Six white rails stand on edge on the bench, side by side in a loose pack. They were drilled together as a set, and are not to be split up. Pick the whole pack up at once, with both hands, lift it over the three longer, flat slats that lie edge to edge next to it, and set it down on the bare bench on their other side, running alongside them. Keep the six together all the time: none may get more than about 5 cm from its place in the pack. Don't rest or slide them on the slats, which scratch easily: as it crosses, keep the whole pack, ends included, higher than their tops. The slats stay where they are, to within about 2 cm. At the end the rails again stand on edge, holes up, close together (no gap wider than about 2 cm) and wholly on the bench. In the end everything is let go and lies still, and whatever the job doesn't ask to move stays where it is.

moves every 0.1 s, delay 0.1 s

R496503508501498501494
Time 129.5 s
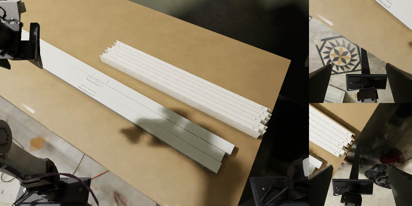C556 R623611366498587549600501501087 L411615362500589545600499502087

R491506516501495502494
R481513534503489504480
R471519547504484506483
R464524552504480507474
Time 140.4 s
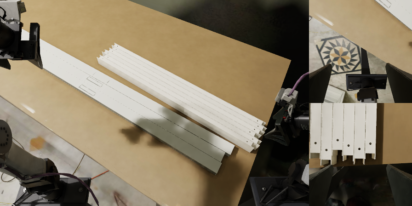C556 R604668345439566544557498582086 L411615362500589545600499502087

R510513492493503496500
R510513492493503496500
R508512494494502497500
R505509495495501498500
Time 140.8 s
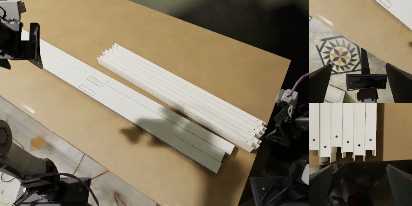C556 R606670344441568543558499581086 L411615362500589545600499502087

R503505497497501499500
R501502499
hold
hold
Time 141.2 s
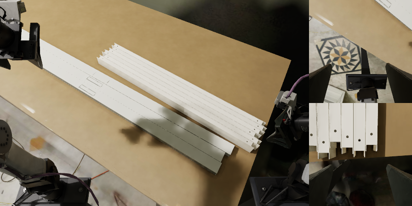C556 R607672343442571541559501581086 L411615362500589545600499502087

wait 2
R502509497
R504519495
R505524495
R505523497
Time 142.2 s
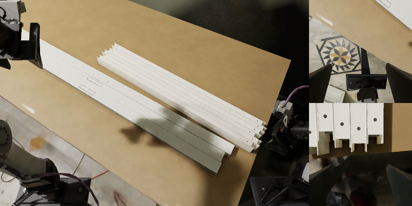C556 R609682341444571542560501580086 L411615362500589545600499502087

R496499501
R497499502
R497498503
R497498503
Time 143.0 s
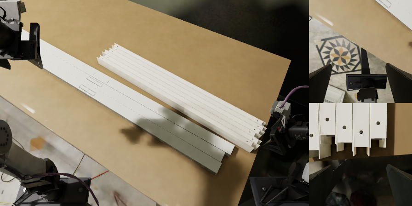C556 R608683341443571541560501580086 L411615362500589545600499502087

hold
hold
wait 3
R495500504
R490500508
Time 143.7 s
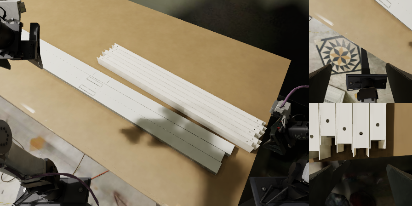C556 R607682342442570542559500581086 L411615362500589545600499502087

R487500508
R487501507496503501500
R488503506495504500500
R488504506495504500500
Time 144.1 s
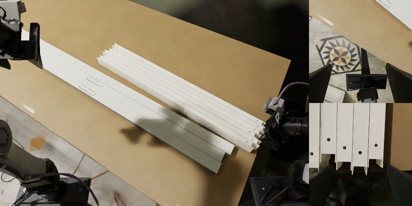C556 R602681346441568543556497583086 L411615362500589545600499502087

R494505502495505500500
R498505498494505500500
R507505503495504500500
R513504511496502500500
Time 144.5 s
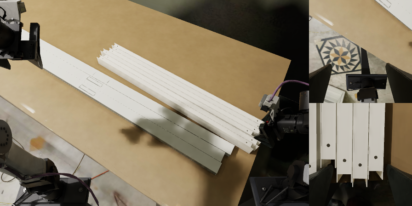C556 R599681348441569543558498582086 L411615362500589545600499502087

R517502519
R521496528
R523496529503501497500
R525497529503501497500
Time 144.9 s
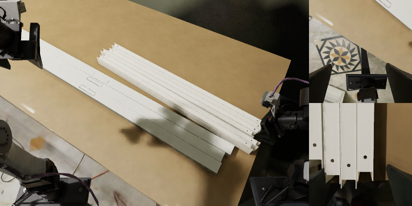C556 R602683351440570539559505581086 L411615362500589545600499502087

R521497523503501496500
R516497517503500496500
R513497512503500496500
R512497511502501496500
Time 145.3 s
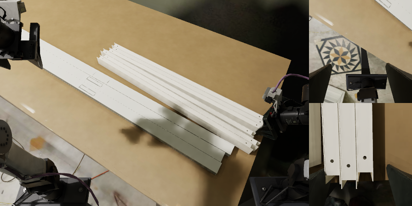C556 R605683355440569539558505581087 L411615362500589545600499502087

R512497511502501496500
R512497511502501496500
R510497509502501497500
R507498505
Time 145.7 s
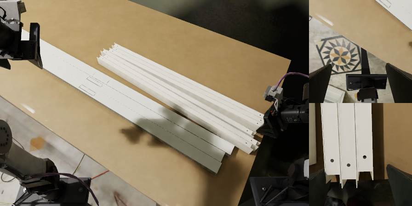C556 R606683357441570541559503581087 L411615362500589545600499502087

R504500502
hold
hold
hold
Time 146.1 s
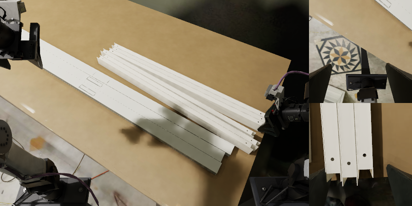C556 R608682358442570542559501581087 L411615362500589545600499502087

hold
R496492494 L507502506499498498500
R492484488 L514505512498497496500
R488466494 L529510525496493491500
R486454503 L541512536495489487500
R475457516503500501500 L549513542495485485500
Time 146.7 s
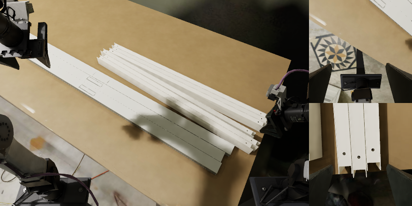C556 R607679355443572540559502580087 L415617364503591542600495503087

R465465523 L553513542495482485500
R455479524499501503500 L557514539495481485500
R452488526498503504500 L559514536494481485500
R450495525496504504500 L561516532493481485495
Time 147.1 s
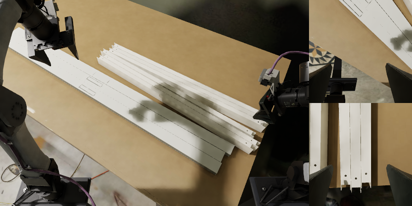C556 R596665364442569543555495583087 L434626378510594533597483519087

R451499524494504504500 L563518530493481486495
R451497525495504504500 L565520526492482487500
R451496527496504504500 L566520523492482488500
R450496527497503503500 L566522519491482489500
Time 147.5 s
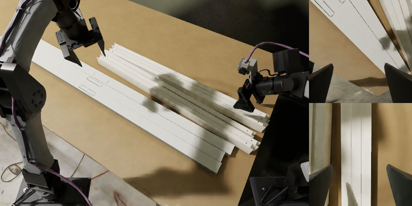C556 R580664374440569541555497584087 L454634387516595526590475535083

R450496527497503503500 L566523515491482490500
R450496527498503503496 L566525511491482491500
R450496527498502503500 L566526509491482491500
R449495527498502503500 L565527505490482492500
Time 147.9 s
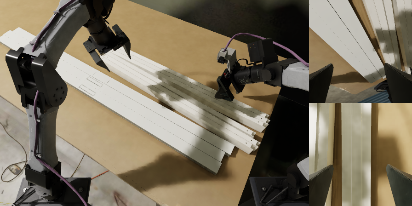C556 R564663384439568541555499584085 L474644391519596518582474551083

R448496527499501503500 L565529502490482493500
R447495527499501503500 L564531498490482494500
R447496527 L564532494490482495500
R448498526499501502500 L562532492489483496500
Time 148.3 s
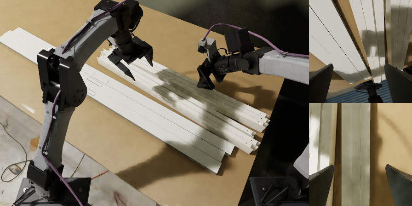C556 R548662395438567541554499584084 L494655390521597511572477566083

R450501523498501502500 L561533492489483496500
R463515514 L546537494492486497500
R475526506 L530540495493489498500
R485527499 L514532497496493499500
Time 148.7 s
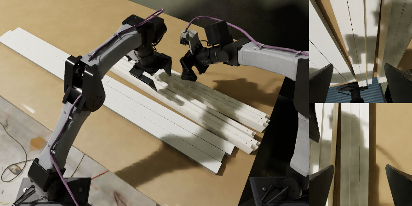C556 R535663404437566542554499584084 L512667388523597506562481576083

R489522495 L504527496495495500500
R490514492 L502517496496497500500
R492512490 L503506497
R493514488497499500500 L503502498
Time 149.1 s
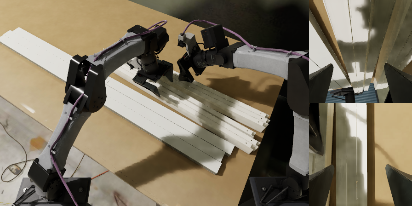C556 R534666407437565543555498583084 L514674387522597504558484580083

R493513488497499500500 L503502498
R493514487496499500500 L503501498
R494515486495499500500 L503501498
R495513488496499500500 L503501499
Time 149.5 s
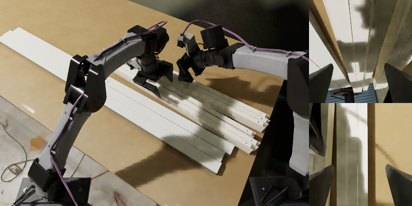C556 R533667406437565543555498583084 L514674387522597504558484580083

R497509493 L502501498
R499505497
R499502498
hold
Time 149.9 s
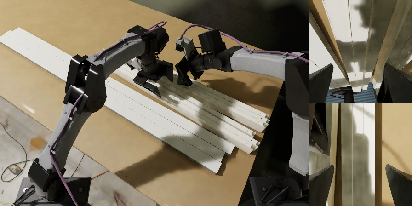C556 R532669404437566541555500583084 L514674387523597503557484580083

hold
hold
hold
hold
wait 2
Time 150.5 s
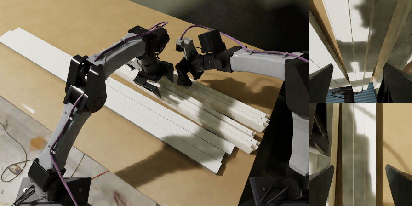C556 R532670404437566541555501584084 L514674387523597503557484580083

hold
R500504501 L501504502501501500500
R500509501 L502508504
R501515500 L501513503
R501520499 L499519501
R502522498 L498524499498501502500
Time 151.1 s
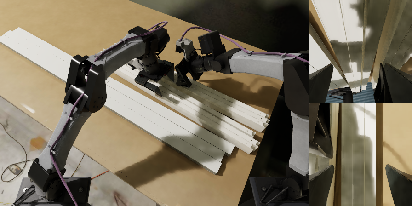C556 R532672404436565541555501584084 L516675388525597505557481580083

R501520499 L497523498498501502500
R501519499 L498522499
R501518500 L498523498
R501513499 L498516498
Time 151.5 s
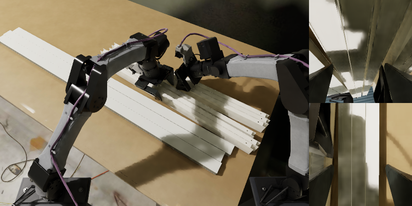C556 R532678404436565541555501584084 L515682388524597505557482580083

R501508499 L498510499
R501504500 L498506500
R501503500 L499506500
R501503500 L499506500
R501503500 L499506500
R501503500 L499505500
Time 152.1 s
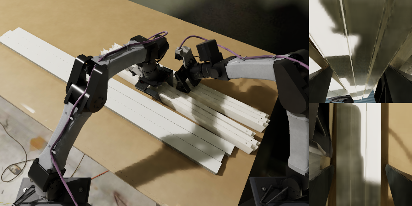C556 R532680404436565541555501584083 L515684388523597504557483580083

R501502500 L499503500
hold
hold
hold
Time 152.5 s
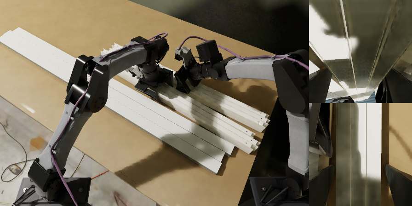C556 R532681404436566541555501584083 L515685387523597503558484580083

R500500500500501500462 L500500501500500500462
R500500500500501500462 L500499501500500500462
R500500500500501500479 L499500500500500500479
R501500501500501499486 L499500500500500501485
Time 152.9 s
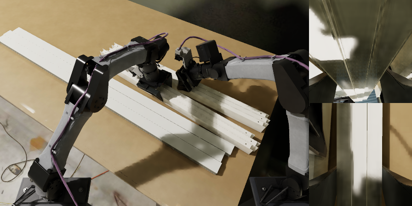C556 R532681403436566540555501584061 L515685387523597504558483579062

R501500501500501499486 L499500500500500501484
R501499501500501499486 L499500501500500500484
R500489500502503502490 L499489501
R500478500503504504490 L500479501
R499468498504506505490 L501468503
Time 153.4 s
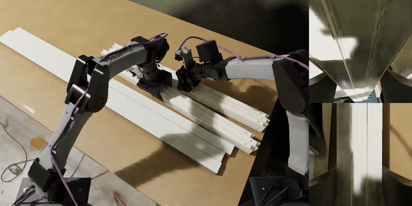C556 R532681403436565541555501584061 L515685387523597502559484580062

R498458497505507506490 L504459506503500498490
R498452499504506505490 L507454509505500496490
R497446505504505504490 L509452509506500494490
R498440509505504503490 L510454508506500493490
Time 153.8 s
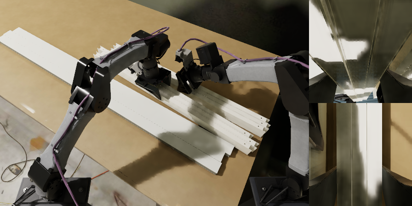C556 R532681400438567541558503581061 L513680387517599500559490580061

R495434514506503503490 L509457505505500493490
R492428517508502504490 L509458505504500493490
R490424518510502505490 L509457505504500493490
R489429518511501506490 L509464505505500492490
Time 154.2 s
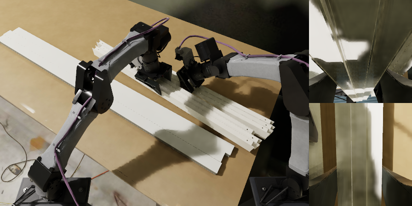C556 R534678398444574537560505580061 L513673387517599500560490580061

R489434518512501507490 L509471505505500493490
R488438517513500508490 L508474503503499493490
R487439517513500509490 L507475502503499494490
R487440516513500509490 L507475502503499494490
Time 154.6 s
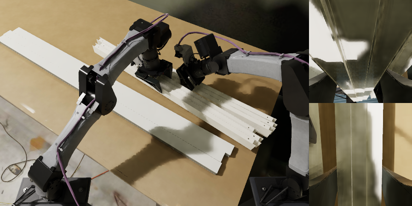C556 R535676399446575537561504579061 L513671388517598501560489579061

R487440516513500509490 L507475502503499494490
R488442515512499509490 L506477501502499494490
R489448511510499508490 L505481500501499495490
R492461507507499507490 L504484499501500496490
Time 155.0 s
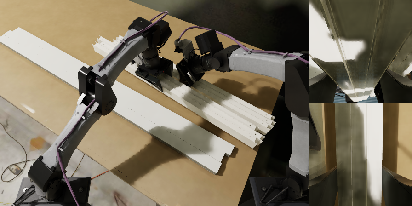C556 R534671401445573541561502579061 L514669388519598503560486579061

R496480502503499504490 L502486500
R499499499 L501488500
R501509498 L501488500
R501510499 L500489501
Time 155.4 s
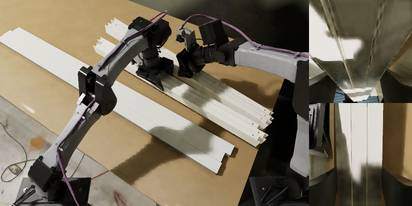C556 R531659403439565546561500580061 L515668388522598502559485580061

R501510499 L500490501
R501510499 L500491501
R501510499 L500494501
R501509499
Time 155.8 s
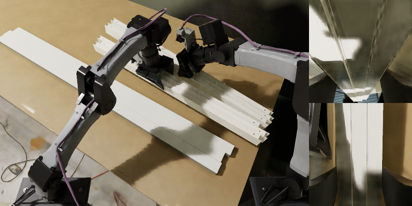C556 R531659403439565546560500580061 L515666388523597503559483579061

R501509499
R501509499 L500502500
R501509499 L500502500
R492507487497500495490 L492501491
R492506487497500496490 L490502488
R483501479496500494490 L481501477
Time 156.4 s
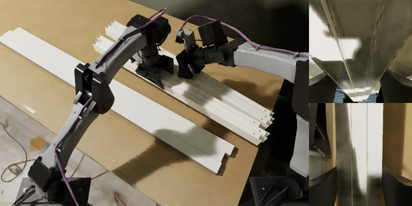C556 R531660402440566545560501580061 L515666388523597503559483579061

R473494473499500495490 L472501464500499500490
R466492465500500496490 L464503455
R459491459 L459505449498498502490
R459489457 L459508449497498502490
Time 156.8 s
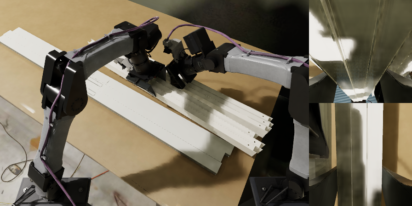C556 R521663389443573539558501582061 L506663375524597506558481579061

R462489455 L459510450498498502490
R464489455503503501490 L460510450
R465489454503503501490 L460510451
R466489454503503500490 L461510452
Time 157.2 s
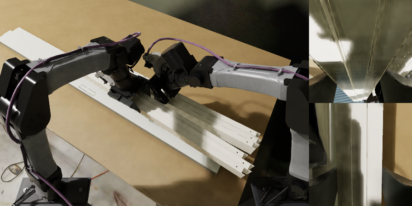C556 R506662372443573537556502583061 L492662357523597506557482580061

R466490455503503500490 L461510452498499500490
R465489456503503500490 L460511453
R461489457503503501490 L460513453498498501490
R458490458503503501490 L459516453497498502490
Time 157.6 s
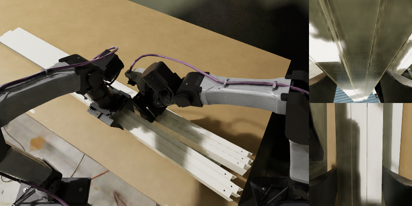C556 R496662357443574536555502584061 L481660342525597507556479580061

R460499461503503501490 L461524456496498503490
R463507465503503501490 L464532460495499504490
R476520479503503501490 L476543474495499504490
R485527490503503501490 L486550486494499504490
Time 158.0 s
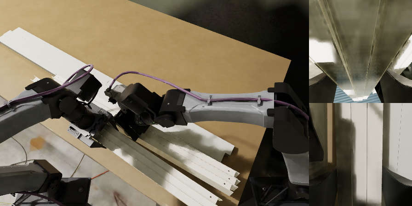C556 R483665340443574535554501584061 L468663325527596510555477580061

R494530500503503501490 L493553495494499504490
R500533501503503500490 L495552497494498504490
R504531498502502499490 L495545496493498505490
R507530497501502497490 L494538494493498505490
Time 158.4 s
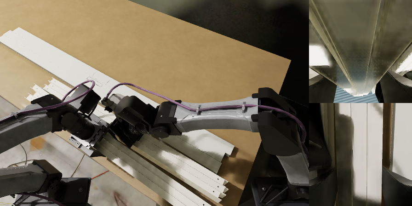C556 R478672339440571537554502584061 L467674324527596511556475579061

R507526497501502496490 L493533494493498505490
R507524498501502496490 L494531495493498505490
R506519498501501497490 L494527494493498505490
R506515498502501497490 L493522494494498504490
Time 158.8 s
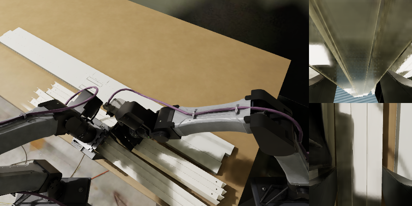C556 R479678339440571537555502584061 L467680324527596510556476580061

R506512498502501497490 L493519495494498504490
R506511498502501497490 L493518495494498504490
R506510498502501497490 L493518495494498504490
R506511498502501497490 L493518495494498504490
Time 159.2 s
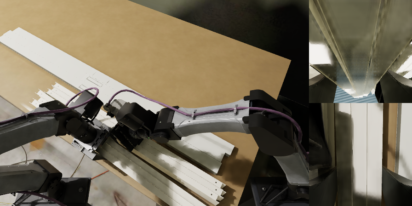C556 R479679339440571537555503584061 L467681324527596509556477580061

R505509498501501497490 L494515495495498504490
R504505501501501498490 L494510496497499504490
R503502504 L496506498499500503490
R503502504 L497504499
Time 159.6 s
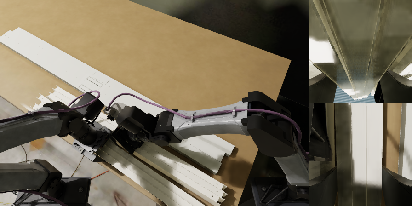C556 R479681337441572537554501584061 L466684323525597506555481582061

R503502504 L497504499
R503502504 L497503499
R503502504 L498502500
R503502503
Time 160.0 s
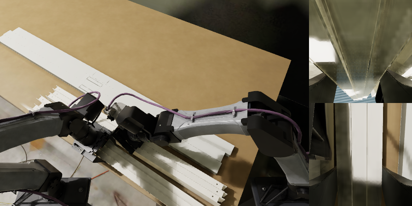C556 R479681337441572537555501584061 L465685322524597505554482582061

R503502503
R503502503
R502502502
R502502500
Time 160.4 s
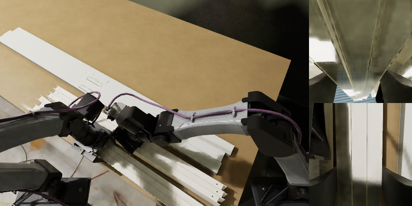C556 R479681338441572538555501584061 L465685323524597505554482582061

R502502500
R502502500
R501502500
R502502500
R502502500
R502502500
R501501500500500499514 L500500499500500500521
R500500500500500499513 L500500499500500500521
